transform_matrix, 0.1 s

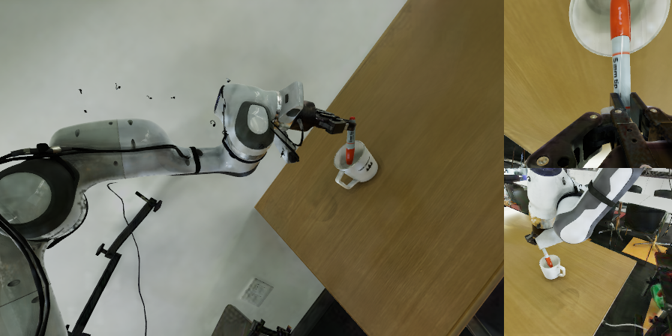R 749 -1 156, 39 -26 -88, 56 83 0, 14. Camera 337 -498 605, 28 85 -44, 45 -52 -73
matrix: -0.729 0.562 0.390 0.749 0.497 0.827 -0.263 -0.001 -0.471 0.003 -0.882 0.156; gripper: 0.014

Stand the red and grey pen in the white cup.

matrix: -0.707 0.554 0.440 0.740 0.473 0.833 -0.289 0.003 -0.527 0.004 -0.850 0.129; gripper: 0.000
